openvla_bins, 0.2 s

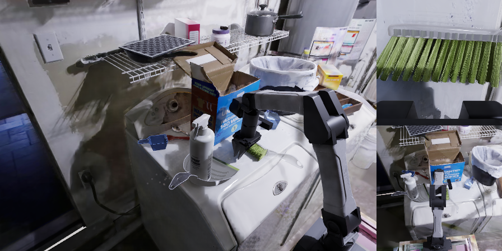R 199 122 861, 1 81 58, 64 44 -63, 17. Camera 610, 1 -82 -57

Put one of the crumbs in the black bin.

128 131 130 128 128 128 61
